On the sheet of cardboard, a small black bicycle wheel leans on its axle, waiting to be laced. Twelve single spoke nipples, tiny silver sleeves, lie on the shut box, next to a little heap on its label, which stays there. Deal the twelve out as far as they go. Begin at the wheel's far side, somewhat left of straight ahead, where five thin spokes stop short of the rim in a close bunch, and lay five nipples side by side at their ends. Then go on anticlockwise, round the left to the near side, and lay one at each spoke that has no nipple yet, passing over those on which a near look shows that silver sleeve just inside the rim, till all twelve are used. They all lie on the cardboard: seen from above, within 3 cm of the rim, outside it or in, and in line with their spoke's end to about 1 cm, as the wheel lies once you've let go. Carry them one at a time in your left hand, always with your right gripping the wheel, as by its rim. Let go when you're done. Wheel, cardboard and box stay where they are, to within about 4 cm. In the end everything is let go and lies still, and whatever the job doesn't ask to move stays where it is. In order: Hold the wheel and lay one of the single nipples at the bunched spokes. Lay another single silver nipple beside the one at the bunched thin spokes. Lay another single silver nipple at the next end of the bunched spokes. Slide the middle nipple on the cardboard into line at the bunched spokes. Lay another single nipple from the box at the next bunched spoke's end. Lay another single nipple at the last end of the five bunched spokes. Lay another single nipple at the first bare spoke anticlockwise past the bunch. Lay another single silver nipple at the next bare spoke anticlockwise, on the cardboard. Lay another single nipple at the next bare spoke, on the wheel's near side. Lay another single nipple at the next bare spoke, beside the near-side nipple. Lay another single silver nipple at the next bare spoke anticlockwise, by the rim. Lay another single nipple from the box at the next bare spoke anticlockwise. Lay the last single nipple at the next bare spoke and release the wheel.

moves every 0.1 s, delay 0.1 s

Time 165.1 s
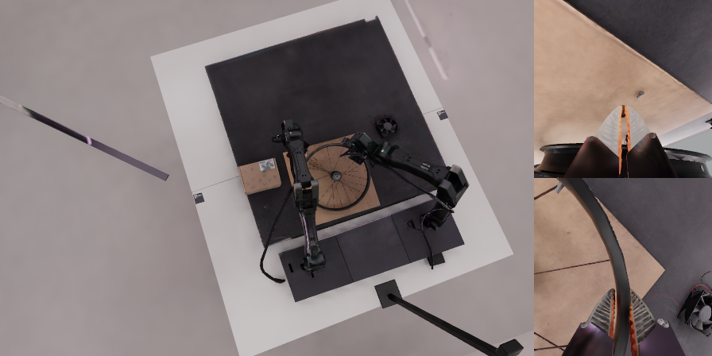C580 R598805341486592537551474582014 L546823336544590494557477579004

L500513501
L499504502
L499502502
L499502502
L499502502
L499502502
L499502502
L499502502
L500502501
L500502501
L500502501
L500502501
L500502501
L500502501
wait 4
L500501501501500500514
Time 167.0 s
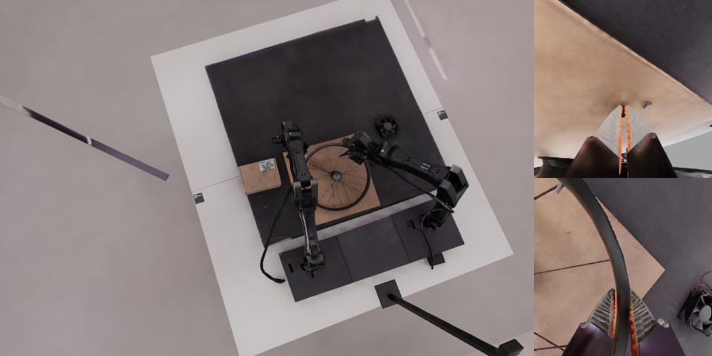C580 R598805341486592537551474582014 L546827335544589492557479579004

L500501501501500500509
L499502500500500500505
L497503497
L497502498
L497503498
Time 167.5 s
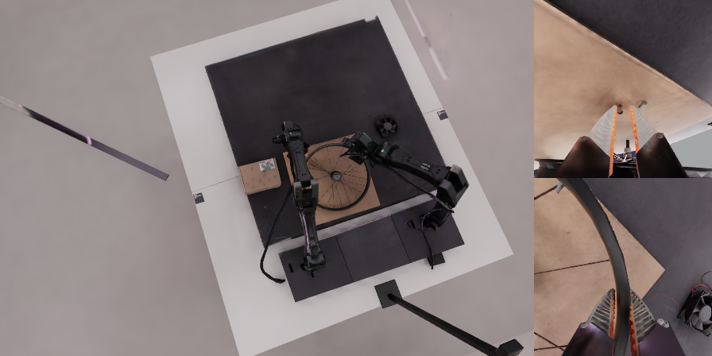C580 R598805341486592537551474582014 L547826336545589494557477579014

L497502498
L497495500500500501500
L497487502502500501500
L496473506506500502500
L495460509509500503500
L494445512512500503500
L494430513515500504500
L485416510516497506500
L486424505513497505500
L478422503513494507500
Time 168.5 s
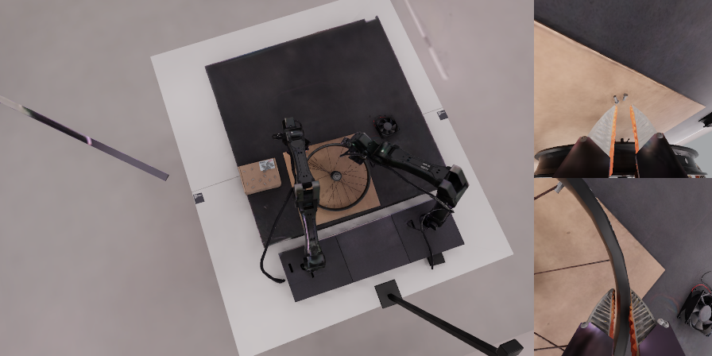C580 R598805341486592537551474582014 L545818341541591505559470575014

L468430498511491508505
L457432495509488511505
L445432490509485512500
L455443488506486509500
L454443485505485509500
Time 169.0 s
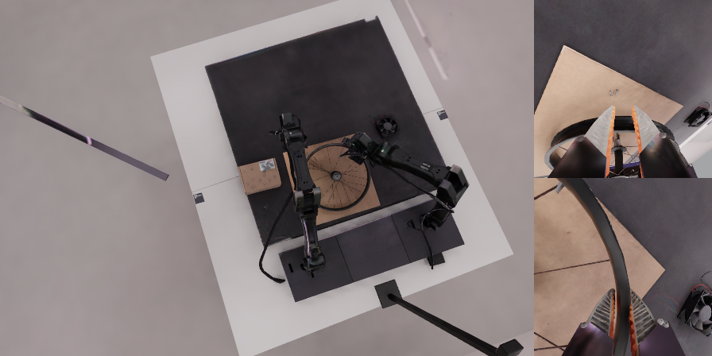C580 R598805341486592537551474582014 L536802344530593519558466574018

L456448481503486509500
L452450478503485509500
L455451476502486508500
L453451472502486508500
L453455470500486508500
